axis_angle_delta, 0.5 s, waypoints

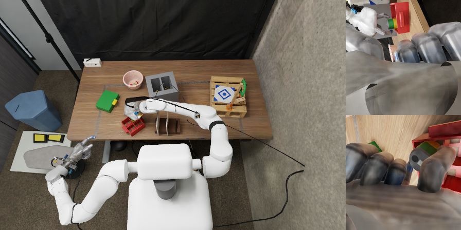R 487 228 81, 25 -11 -96, -47 -88 -2, 58, tips -52 -136 220, -56 -213 221, -19 -163 137, 1 -167 131, 22 -172 125. L 272 461 130, 23 -97 7, 75 13 -65, 90, tips -54 116 214, -57 224 215, -11 152 136, 10 155 132, 31 158 127. Camera -188 -30 1350, 46 -1 -89, -4 -100 -1

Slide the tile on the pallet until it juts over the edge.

right position: 0.0 0.1 3.1; rotation: 0.58 0.07 0.81 0.1; gripper: 6.0; index: 0.0 0.0 0.0; ring: 0.0 0.0 0.0
left position: 0.0 0.0 0.0; gripper: 9.2; thumb: 0.0 0.0 0.0; index: 0.0 -0.1 0.0
